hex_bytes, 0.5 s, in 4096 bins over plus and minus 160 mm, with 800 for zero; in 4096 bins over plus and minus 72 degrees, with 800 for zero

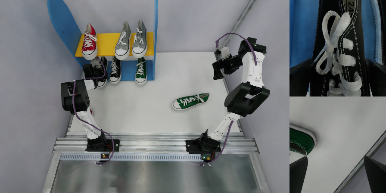R 451 674 505, -25 89 37, 85 2 52, 85. L -359 803 638, 3 44 90, 100 1 -3, 80. Camera 859, -2 88 47, 100 3 0

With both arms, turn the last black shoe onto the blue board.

8007FE7FD7FD7FC80600077B7F393E7F877C8088D4
